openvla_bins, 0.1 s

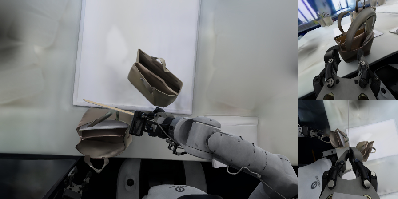R -20 60 970, -68 -17 72, 28 -96 3, 1. L -288 308 1303, 38 -91 16, 88 40 24, 52. Camera 1598, 4 -6 -100

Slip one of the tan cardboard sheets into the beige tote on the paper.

140 124 125 129 126 136 0 126 134 123 128 128 128 110
